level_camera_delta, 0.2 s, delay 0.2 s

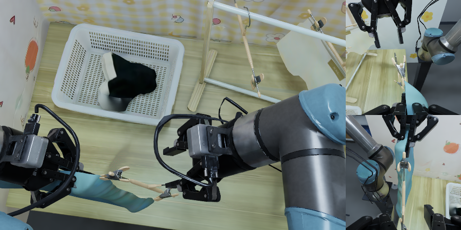R -1 723 126, -63 77 -8, -8 4 100, 52. L -147 724 109, 63 77 -12, -17 -2 -99, 6. Camera 1255, 0 96 29, 100 0 0

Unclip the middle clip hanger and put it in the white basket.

R452449489499503512501 L500500500500500500494
